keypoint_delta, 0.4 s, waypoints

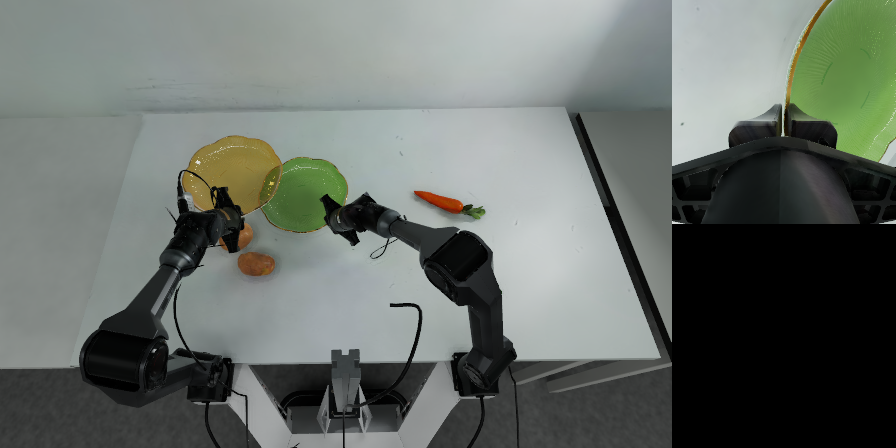R -27 931 513, -32 87 38, -56 -50 66, 4. L -244 821 468, 8 82 57, 16 56 -82, 6. Camera 988, -1 88 48, 100 2 0

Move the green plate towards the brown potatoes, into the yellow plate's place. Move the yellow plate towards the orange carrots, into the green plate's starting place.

R472534510494496503498500496 L500500500499497504501503495
